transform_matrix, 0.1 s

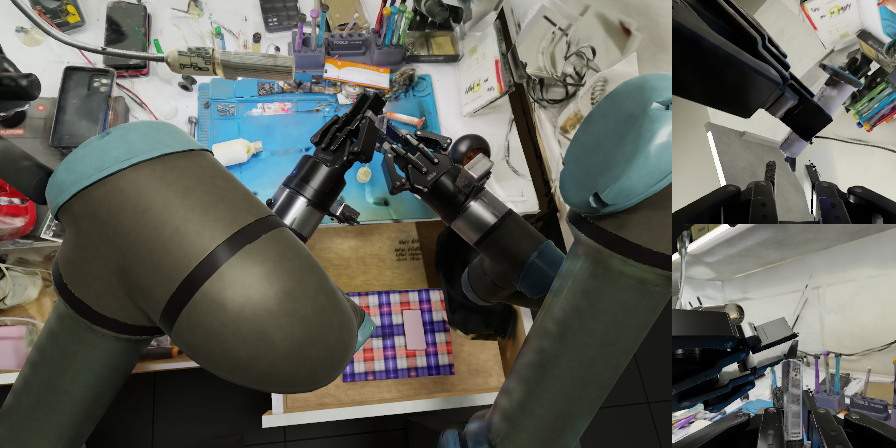R 539 -103 166, 79 61 -5, 60 -79 -11, 17. L 562 -75 213, 76 -61 21, 55 44 -71, 26. Camera 193 42 776, 32 -9 -94, -9 -99 6
right matrix: 0.108 0.601 0.792 0.539 -0.052 -0.792 0.608 -0.103 0.993 -0.107 -0.054 0.166; gripper: 0.017
left matrix: -0.344 0.549 0.762 0.562 -0.656 0.440 -0.614 -0.075 -0.672 -0.710 0.209 0.213; gripper: 0.026

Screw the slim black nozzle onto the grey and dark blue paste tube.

right matrix: 0.111 0.600 0.793 0.539 -0.053 -0.793 0.607 -0.103 0.992 -0.109 -0.056 0.166; gripper: 0.000
left matrix: -0.346 0.552 0.758 0.561 -0.655 0.437 -0.617 -0.075 -0.672 -0.710 0.210 0.215
